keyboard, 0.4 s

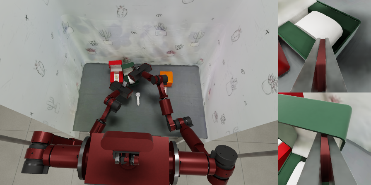R -38 1176 691, -50 57 65, 79 0 61, 0. L -74 1248 586, 43 58 69, 84 1 -54, 0. Camera 1300, 1 92 38, 100 -1 0

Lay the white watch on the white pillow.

R> d27 f15 s75 k3 e8 l1 z22 L> a27 r35 s36 i3 q2 l2 z27
